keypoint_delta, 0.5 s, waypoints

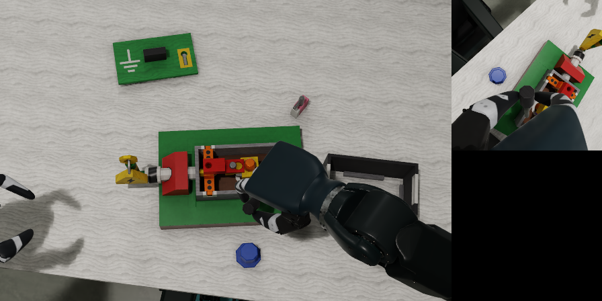R 34 829 207, -40 92 -3, -59 -23 77, 15, tips -7 75 198, 0 109 196, -12 80 139, -35 88 135, -57 99 133. L -262 781 187, 88 47 2, -10 16 98, 43, tips -16 74 181, -7 170 173, 5 111 123, 28 117 119, 51 127 115. Camera 1006, 0 94 33, 100 0 0

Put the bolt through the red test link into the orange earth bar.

R486506590405425457431438440t500500500i500500500 L500500500499501505501499495t500501500i500500500
